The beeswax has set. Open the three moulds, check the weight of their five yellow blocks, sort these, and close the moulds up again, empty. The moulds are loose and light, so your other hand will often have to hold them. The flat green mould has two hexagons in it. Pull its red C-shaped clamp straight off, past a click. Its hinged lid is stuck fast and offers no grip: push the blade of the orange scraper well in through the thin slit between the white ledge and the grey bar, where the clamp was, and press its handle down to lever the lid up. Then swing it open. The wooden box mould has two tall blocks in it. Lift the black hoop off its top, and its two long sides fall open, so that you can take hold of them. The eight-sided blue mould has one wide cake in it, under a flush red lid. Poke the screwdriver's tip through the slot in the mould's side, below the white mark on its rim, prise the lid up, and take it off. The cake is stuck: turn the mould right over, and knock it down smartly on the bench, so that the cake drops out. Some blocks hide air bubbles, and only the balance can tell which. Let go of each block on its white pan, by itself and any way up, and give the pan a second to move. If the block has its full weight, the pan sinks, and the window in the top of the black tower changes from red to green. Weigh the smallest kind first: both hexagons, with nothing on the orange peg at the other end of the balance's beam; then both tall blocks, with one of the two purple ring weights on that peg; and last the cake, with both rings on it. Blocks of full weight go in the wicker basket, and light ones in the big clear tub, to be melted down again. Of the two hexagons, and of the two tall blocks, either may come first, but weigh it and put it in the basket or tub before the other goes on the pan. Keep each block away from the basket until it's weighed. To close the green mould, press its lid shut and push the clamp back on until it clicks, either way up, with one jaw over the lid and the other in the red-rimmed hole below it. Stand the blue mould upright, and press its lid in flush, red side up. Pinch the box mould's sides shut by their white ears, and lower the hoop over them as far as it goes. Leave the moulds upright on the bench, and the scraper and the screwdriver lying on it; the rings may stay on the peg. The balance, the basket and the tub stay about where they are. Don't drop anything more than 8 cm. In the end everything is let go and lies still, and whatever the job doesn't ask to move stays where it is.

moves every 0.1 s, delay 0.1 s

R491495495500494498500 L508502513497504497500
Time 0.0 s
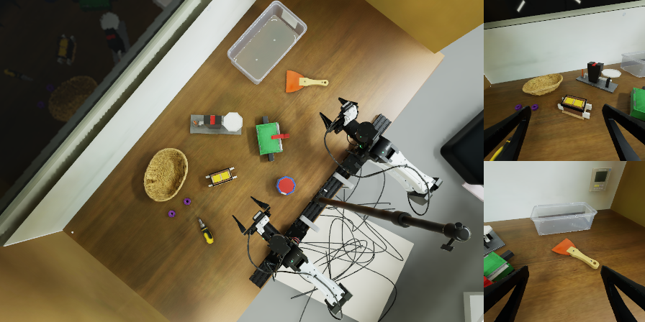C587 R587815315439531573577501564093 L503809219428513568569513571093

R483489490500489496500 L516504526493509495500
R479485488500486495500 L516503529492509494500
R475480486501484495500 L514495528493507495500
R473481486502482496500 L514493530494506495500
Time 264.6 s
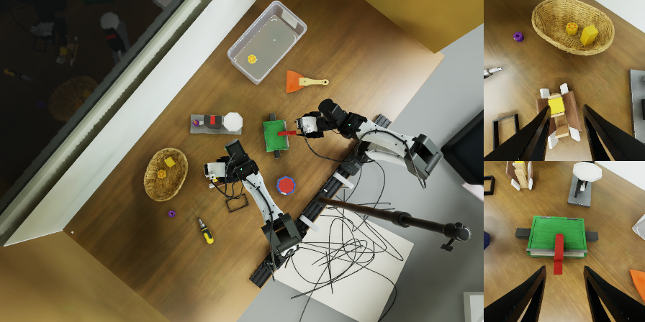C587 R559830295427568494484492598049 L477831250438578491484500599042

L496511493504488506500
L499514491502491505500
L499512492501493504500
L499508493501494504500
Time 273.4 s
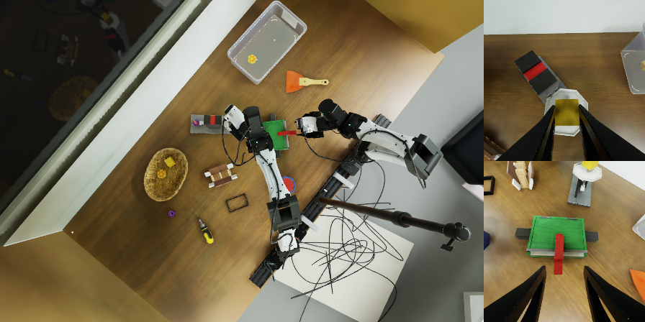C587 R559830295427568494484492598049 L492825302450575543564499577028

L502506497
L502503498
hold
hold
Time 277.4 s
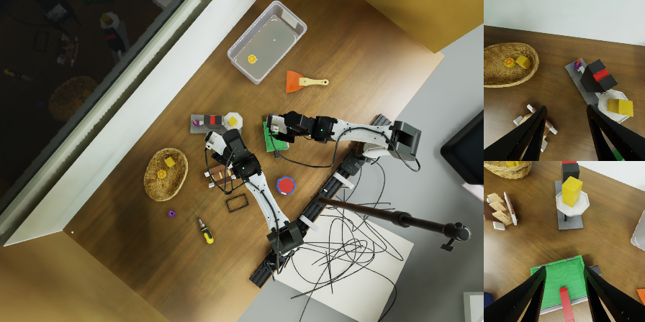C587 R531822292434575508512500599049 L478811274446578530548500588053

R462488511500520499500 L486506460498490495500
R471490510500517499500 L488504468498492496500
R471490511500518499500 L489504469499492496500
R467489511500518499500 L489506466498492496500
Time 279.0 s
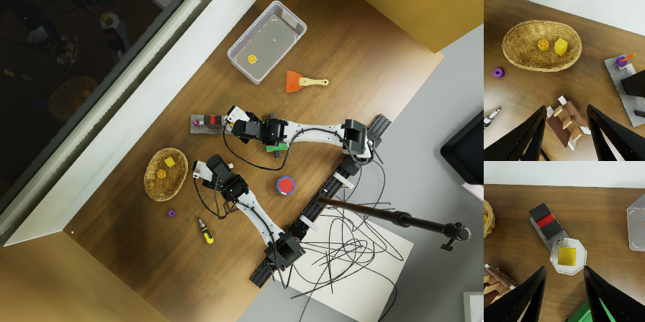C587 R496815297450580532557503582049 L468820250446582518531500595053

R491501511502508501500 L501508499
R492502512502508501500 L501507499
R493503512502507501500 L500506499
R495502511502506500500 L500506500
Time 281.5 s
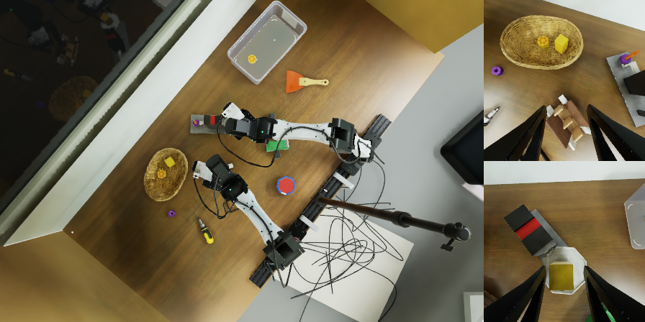C587 R492823303456582537565500576049 L469822250447583517531500595053

R501508498
R501505498
R500502498
R500501498
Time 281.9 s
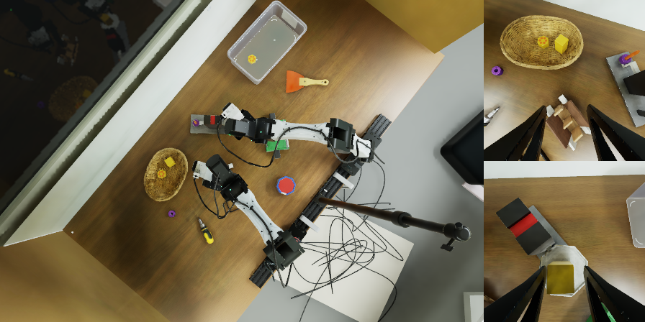C587 R492825303458583537565499576049 L469822250447583517531500595053

R500501498
R500502498
R500501498
R500501498
R500501498
R500501498
R500501498
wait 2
R500501499500499500460
R500501499500499500460
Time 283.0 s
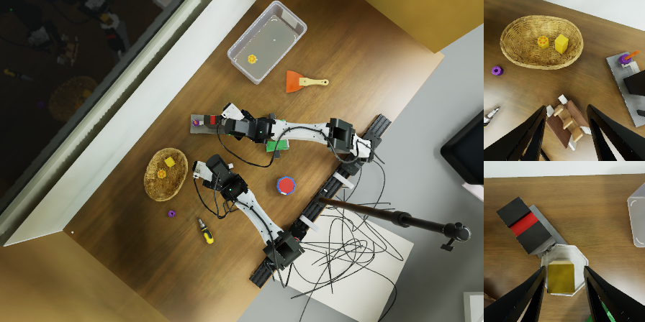C587 R492825302458583537565499576039 L469822250447583517531500595053

R500501500500499500472
R500501500500499500472
R500501500500499500472
R501486500500500503490
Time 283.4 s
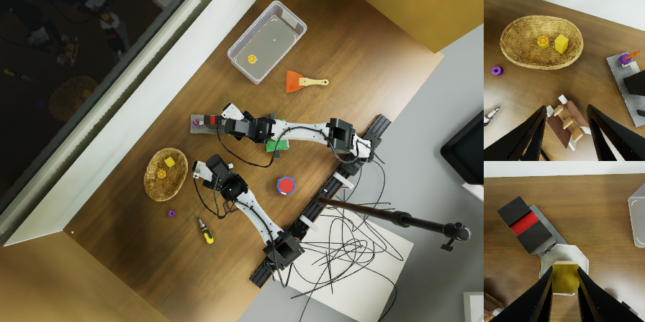C587 R492825302458583536565499576028 L469822250447583517531500595053

R501471500501500506490
R501465500501500508490
R501459500501500509490
R505441507502500508490
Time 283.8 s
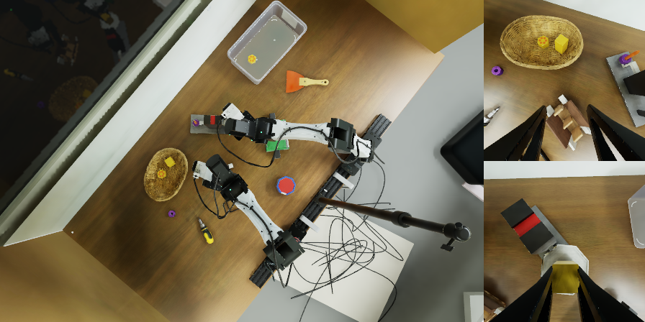C587 R492824302456582536564501577028 L469822250447583517531500595053

R509428513502500507490
R512436527503501507490
R513447537504501509490
R518465542504500506490
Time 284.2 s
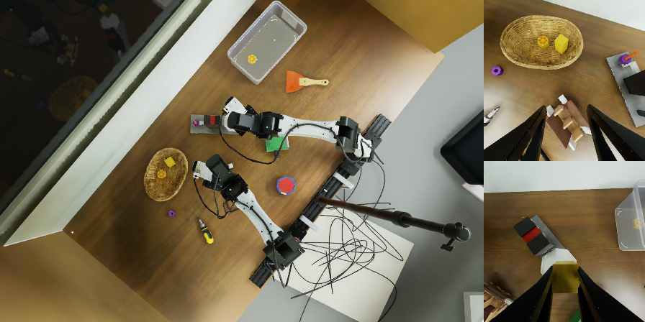C587 R495812307455581537565501576028 L469822250447583517531500595053

R515478528503499504490
R517486525502498502490
R517487527502498502490
R519484533503498503490
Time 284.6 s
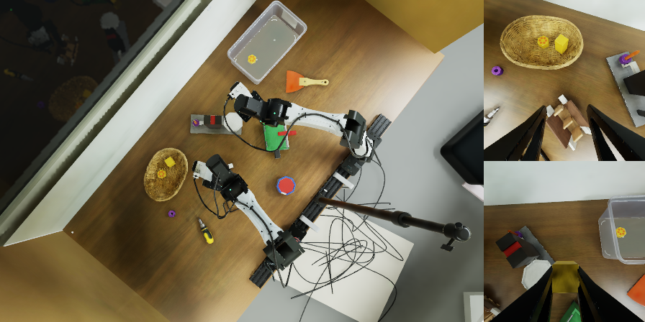C587 R499809318454580539565501576028 L469822250447583517531500595053

R517481527503499503490
R517480527503499503490
R517481528503498504490
R519482533504498504490
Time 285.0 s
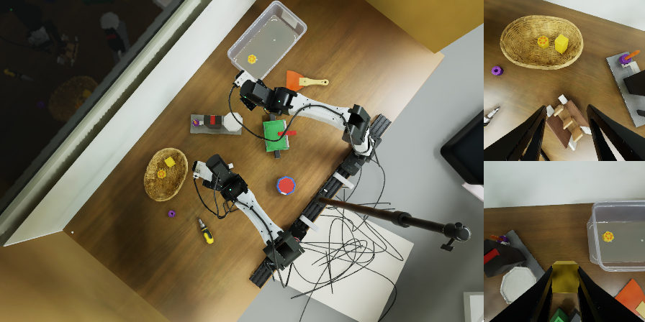C587 R503809329454579540566500575028 L469822250447583517531500595053

R517483526503499503490
R516486525503498502490
R515490526502498502490
R517493531502497502490
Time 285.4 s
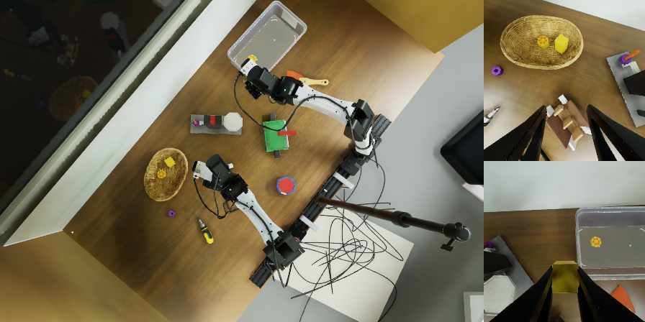C587 R507809340453578542566499575028 L469822250447583517531500595053

R515494526
R514493526502498501490
R512491528503498502490
R511490535503498503490
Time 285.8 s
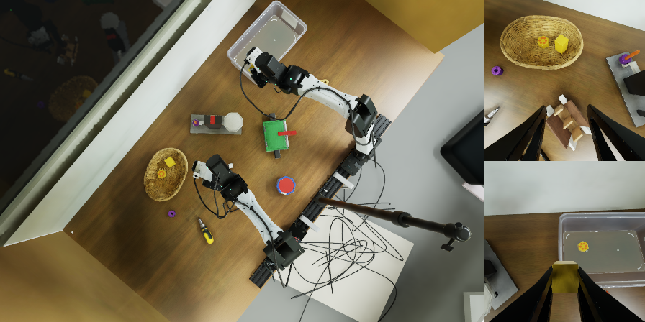C587 R512809351453577543566498575028 L469822250447583517531500595053

R509490530503498503490
R508492531503498502490
R508492532503497502490
R510492538503498503490
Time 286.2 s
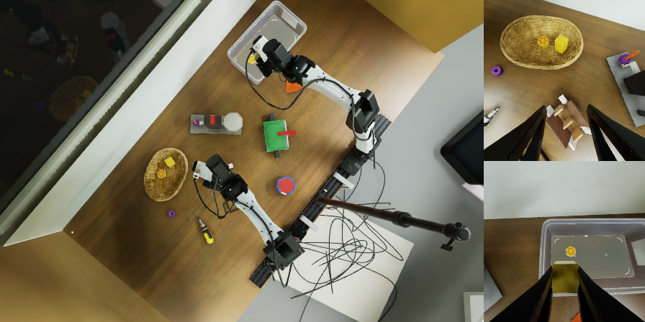C587 R517808361452575545566498575028 L469822250447583517531500595053

R508492530503498502490
R508493530503498502490
R509493531502497502490
R512495536502497502490
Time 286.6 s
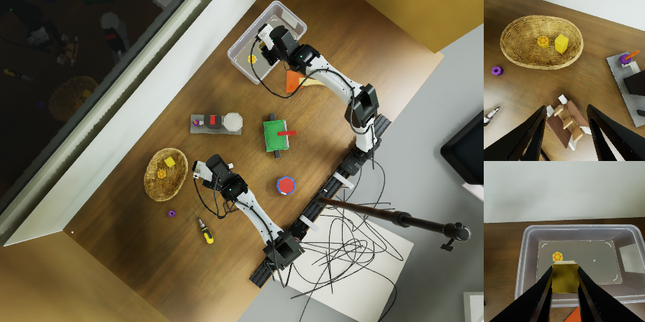C587 R521808372452574547566496575028 L469822250447583517531500595053

R511495528
R511496527
R509495529502498501490
R510493535503497502490
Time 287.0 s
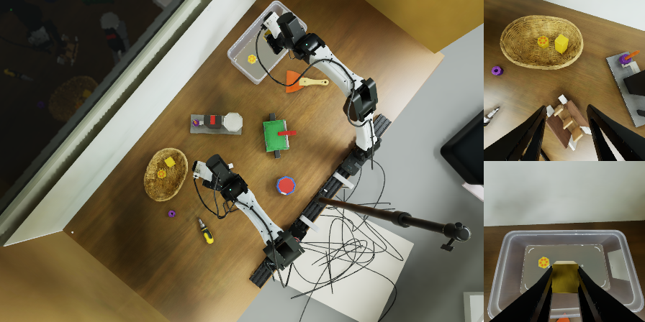C587 R526808382452574547567496574029 L469822250447583517531500595053

R510495527
R511501527
R510504529
R511508533
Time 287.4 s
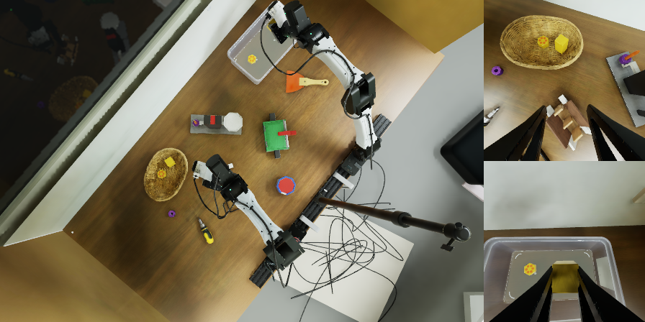C587 R530808393451572549566495575029 L469822250447583517531500595053

R510521528498499499490
R506531519497499499490
R499536510496498498490
R496538504496497498490
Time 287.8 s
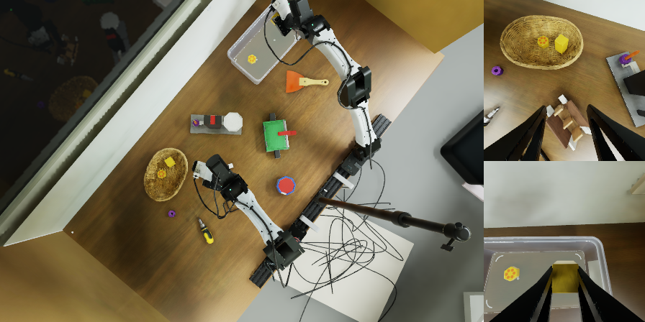C587 R534817403452574547566495575029 L469822250447583517531500595053

R496537502496498498490
R497535501496499498490
R498530499496499498490
R499529499496499498490
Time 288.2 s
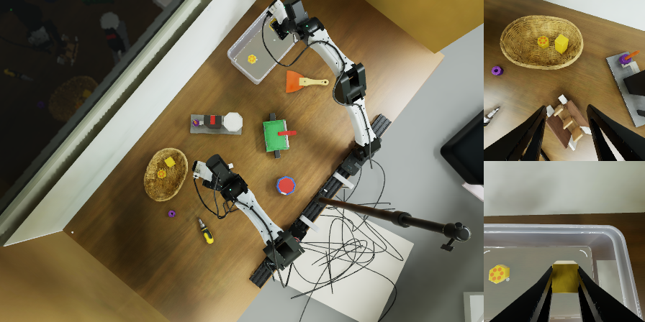C587 R533830403455578542565497576029 L468822250447583517531500595053

R499525500496499499490
R499522500497499499490
R498517501497500500490
R498511502
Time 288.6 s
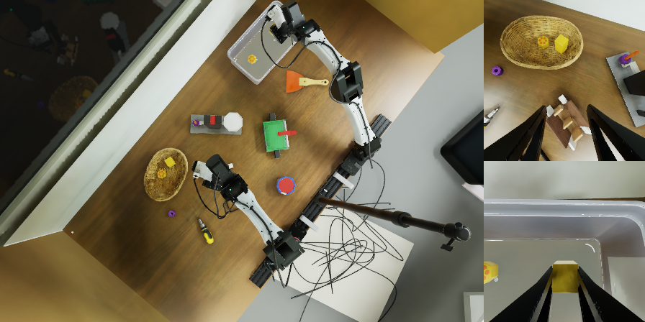C587 R533839403457582538565498576029 L468822250447583517531500595053

R498506503499500501490
R498504503
R498505503499500501490
R498506502
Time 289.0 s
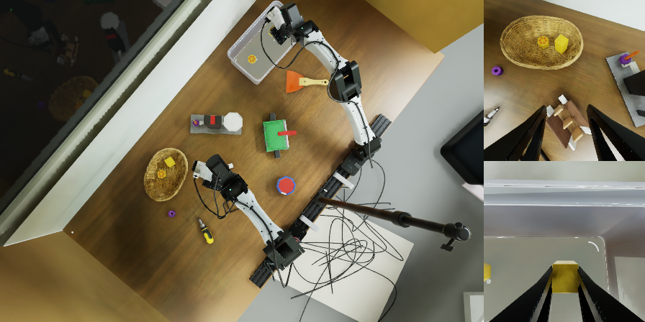C587 R533843403458583537565499576029 L468822250447583517531500595053

R498506502499500500490
R499504502
R499501502
R499498501
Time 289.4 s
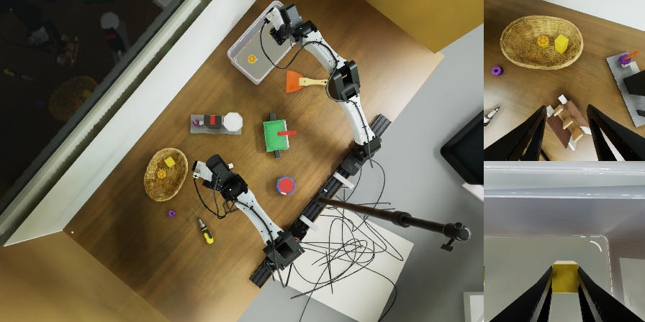C587 R533845403458583536565499576029 L468822250447583517531500595053

R499497501
R499497501
hold
hold
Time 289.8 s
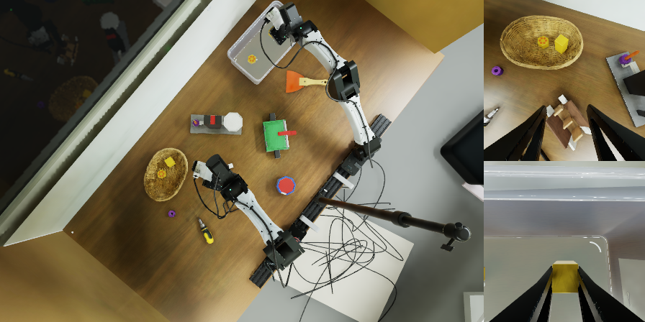C587 R533845403458583537565499576029 L468822250447583517531500595053

hold
hold
hold
hold
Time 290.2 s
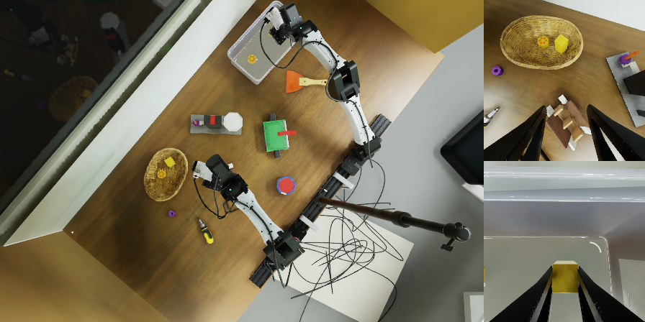C587 R533845403458583536565499576029 L468822250447583517531500595053

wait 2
R500500500500500500515 L509500487502493498500
R500500500500500500515 L517500475504486496500
R499485502502500502513 L520504469505482495500
R498470503504500503500 L519505469506482495500
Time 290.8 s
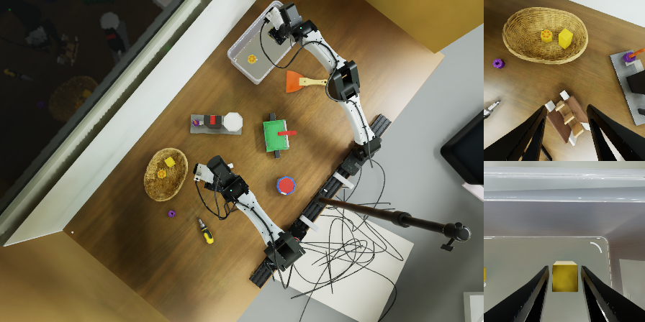C587 R533845403458583536565500576042 L471823247449585515525498597053

R498456505506500505500 L517508472505482495500
R497454505507500505500 L514509477503486496500
R499442503508500505500 L516511475504485495522
R500428502508500505500 L519513470504483494523
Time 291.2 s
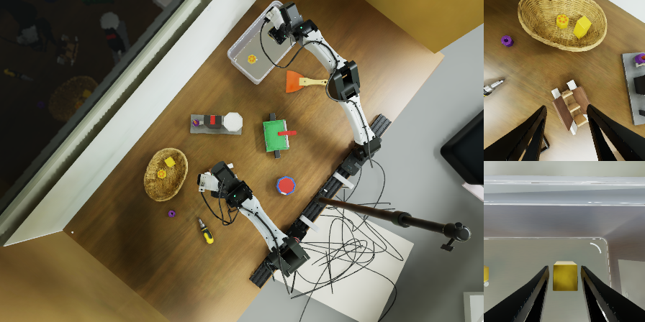C587 R533844403457583536565500576042 L475825241452587511511493599053

R500430501508500505500 L518511472504485494511
R499425503510500507500 L518511473505484494500
R500426501509500506500 L521513471505483493500
R500433501508500505500 L520513473504484493500
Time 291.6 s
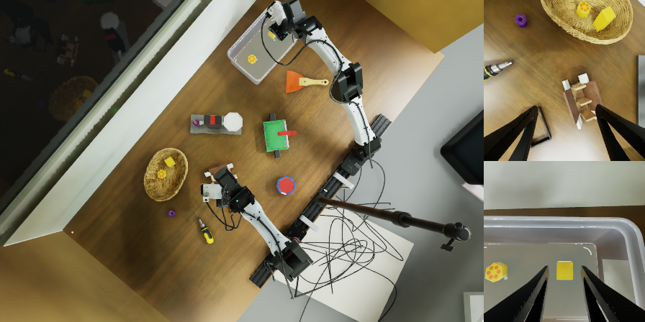C587 R533831403455581539564499576042 L480829233456589506494490599075

R492444489510497507500 L519513475504485493500
R486455475510494509500 L519514477505485493500
R482466460508492509500 L521515474504485493500
R483474463505492506500 L517512480504488495500
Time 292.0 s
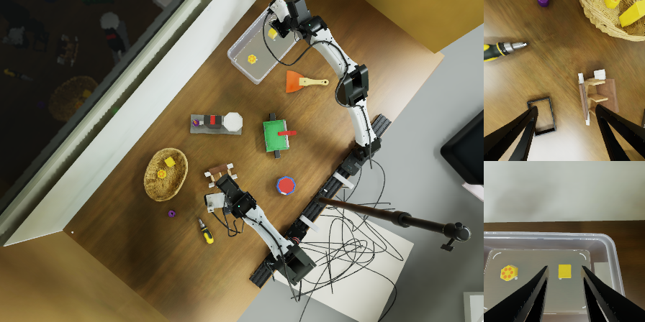C587 R532822403451575544564497577042 L484832227460592503480488597075

R483482457503491504500 L515522483502490495500
R486485455502491504500 L514533485501492495500
R488484450502490505500 L515543484501492494500
R488479460503492505500 L514538485499493493500
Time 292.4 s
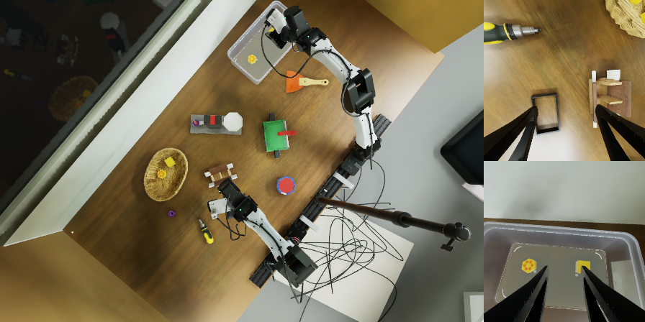C587 R528821390443572541557499582042 L488838223463593503469485594075

R488478459503491505500 L513526487498495494500
R488481456504491505500 L509513492499497497500
R488484449503490505500 L507509494
R489484458503491504500 L507509493
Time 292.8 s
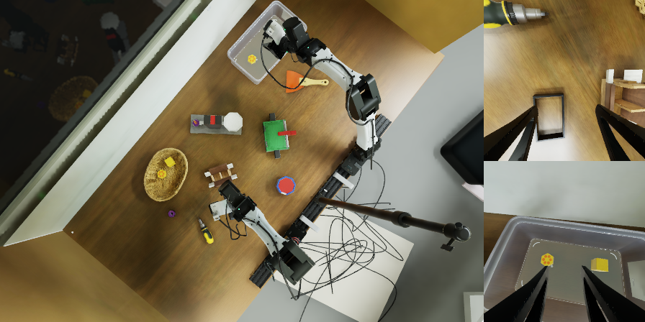C587 R525819378438569537551500586042 L489844221466594501464487592075

R490484458503491504500 L507509493
R490484457503491505500 L508509493
R490486449502490505500 L506506495
R490485458502491505500 L503503497
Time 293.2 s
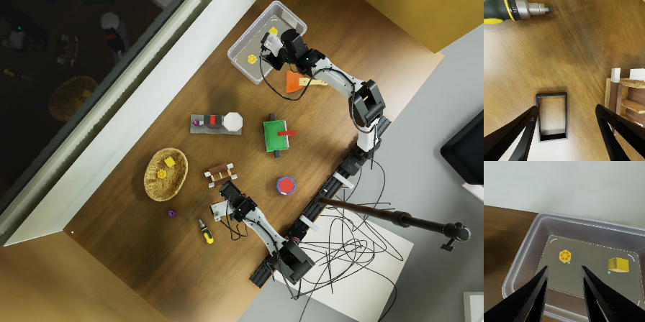C587 R522819366433567531543501590042 L490846220467595500463488592075

R491485458502491505500
R492486456502492505500
R491488449502491505500
R492486458502492505500
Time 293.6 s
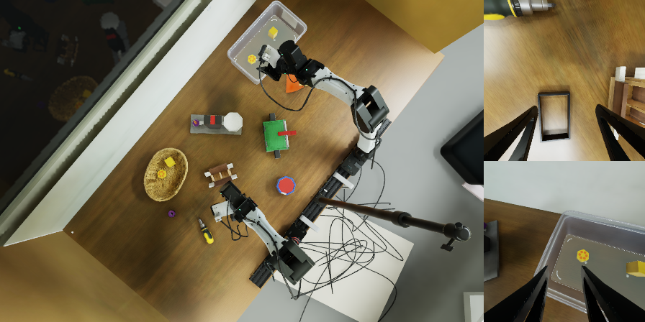C587 R520819356429565527537502593042 L491846219468595499463488592075

R493487459501492505500
R493488457501492506500
R492489449501491506500
R494489458501492505500
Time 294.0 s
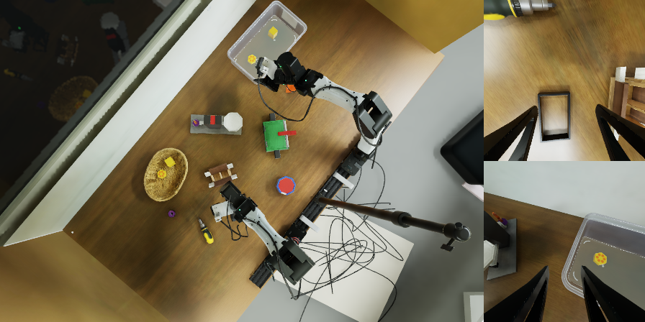C587 R516818343424561520527502596042 L491846219468595499463488592075

R495489459501493505500
R494489457501493505500
R493491449500491505500
R495490459500493504500
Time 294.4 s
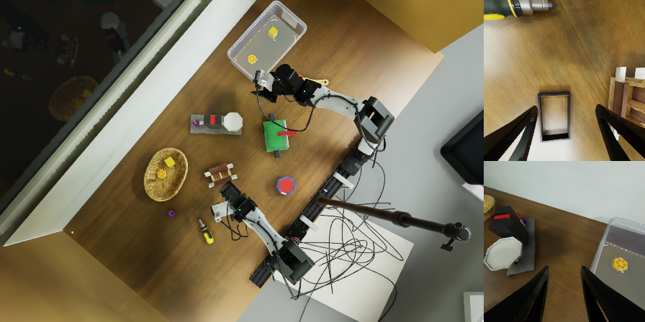C587 R513818331420558513518503598042 L491846219468595499463488592075

R497490461500493505540
R496490459501493505540
R494491450501491505523
R497491460500493505506
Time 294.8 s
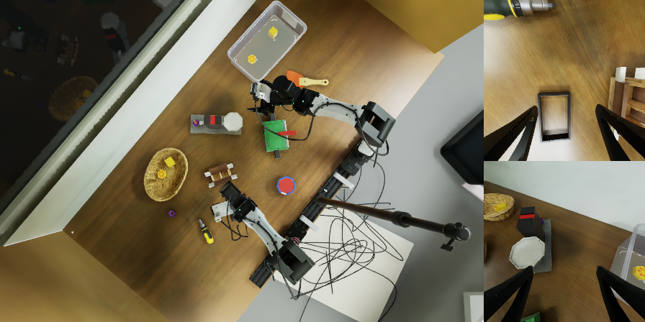C587 R510818319417556507510503599083 L491846219468595499463488592075

R498491461500494505500
R497491459500494505500
R495491451501492505500
R499492463501495504500
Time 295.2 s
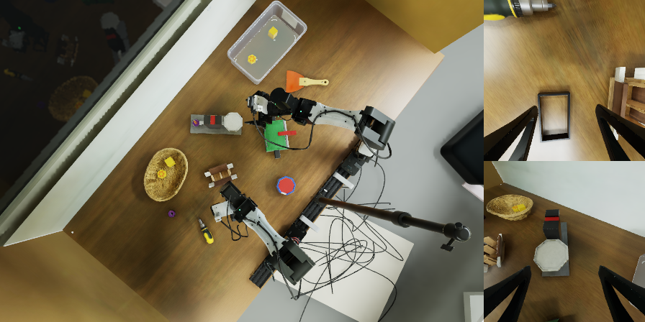C587 R507817307415553499501503600087 L491846219468595499463488592075

R500497467501495503500
R499501465500495502500
R496505457500493502500
R499507464500495501500
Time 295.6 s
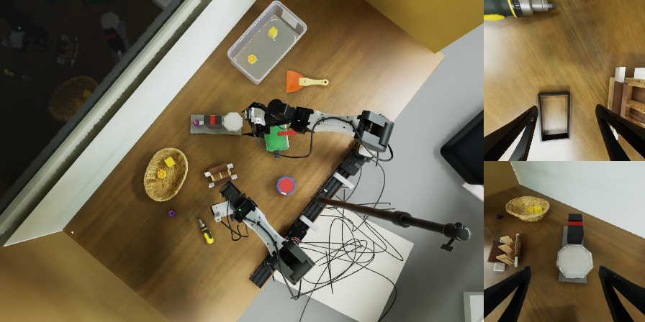C587 R505817295414550491492503600087 L491846219468595499463488592075

R499509465500495500500
R498510463500495500500
R496510456500494501500
R499511466500496500500
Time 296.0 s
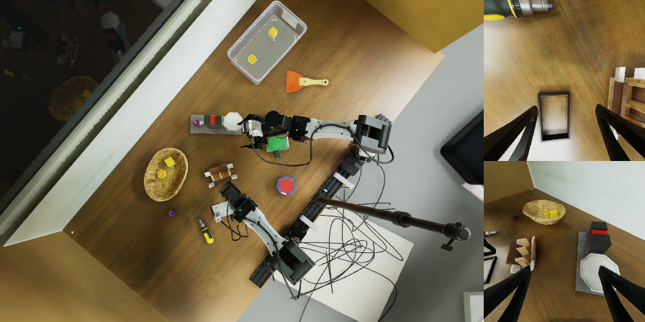C587 R502816285413547485484502599087 L491846219468595499463488592075

R498509468500496500500
R495505468500496502500
R492500460501494503500
R493498468501496503500
